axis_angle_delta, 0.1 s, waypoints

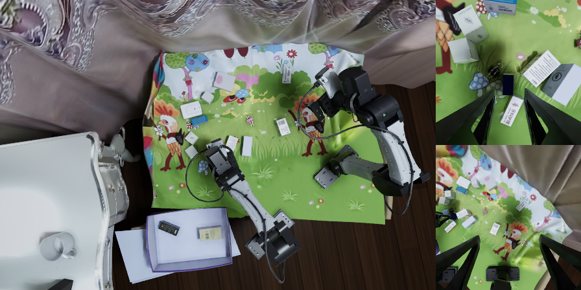R 276 -239 327, 50 -1 -86, -1 -100 0, 98. L 358 123 76, 31 -14 -94, -37 -93 2, 49. Camera 335 159 1288, 6 -6 -100, -70 -71 0

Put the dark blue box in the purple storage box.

right position: 0.0 0.0 0.0
left position: -0.5 0.1 -0.8; rotation: 0.66 0.70 0.28 1.2; gripper: 4.7
